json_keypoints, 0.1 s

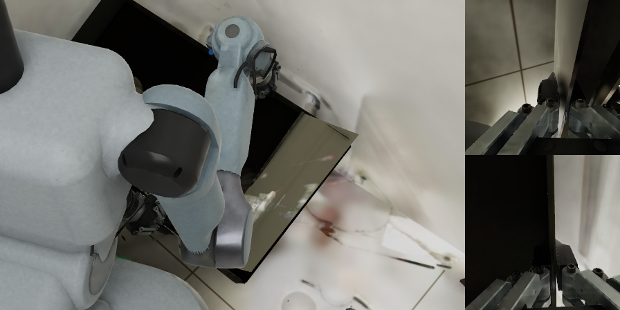R 492 -253 230, 37 -19 -91, 83 -38 42, 5. L 176 -115 89, 16 -54 -82, 83 -38 41, 4. Camera -420 -401 1423, 52 14 -84, 26 -97 0
{"right": {"points": [447.3, -229.9, 339.5, 481.7, -248.1, 225.3, 502.2, -257.5, 235.7]}, "left": {"points": [157.0, -49.9, 187.9, 186.2, -119.7, 93.9, 166.1, -110.4, 84.0]}}

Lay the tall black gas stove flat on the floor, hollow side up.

{"right": {"points": [456.1, -227.2, 305.6, 480.7, -242.4, 188.7, 498.1, -250.1, 195.1]}, "left": {"points": [151.7, -47.1, 187.7, 169.8, -114.5, 89.5, 152.5, -106.8, 83.1]}}
